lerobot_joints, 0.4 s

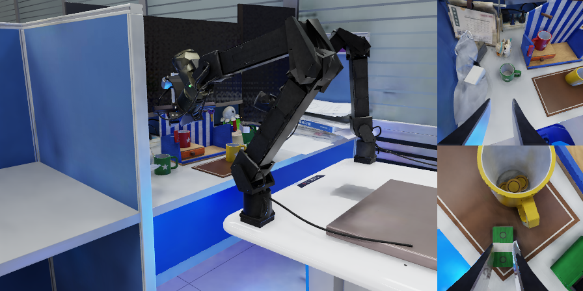R joints 38 95 49 -17 -4 -12, 276 -72 19, 27 32 -91, 77 -64 0, 25. L joints -2 55 41 -25 10 10, 306 264 175, 74 -21 -64, -27 -96 -1, 29. Camera -442 910 365, 65 -71 -25, -74 -68 0
{"right_j1.pos": 37.9, "right_j2.pos": 94.7, "right_j3.pos": 48.6, "right_j4.pos": -16.7, "right_j5.pos": -4.1, "right_j6.pos": -11.9, "right_grip.pos": 29, "left_j1.pos": -1.7, "left_j2.pos": 54.7, "left_j3.pos": 40.9, "left_j4.pos": -24.5, "left_j5.pos": 10.3, "left_j6.pos": 10.0, "left_grip.pos": 33}

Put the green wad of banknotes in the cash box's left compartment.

{"right_j1.pos": 37.7, "right_j2.pos": 92.5, "right_j3.pos": 49.7, "right_j4.pos": -20.1, "right_j5.pos": -3.7, "right_j6.pos": -10.8, "right_grip.pos": 21, "left_j1.pos": -1.7, "left_j2.pos": 54.7, "left_j3.pos": 40.9, "left_j4.pos": -24.5, "left_j5.pos": 10.3, "left_j6.pos": 10.0, "left_grip.pos": 34}
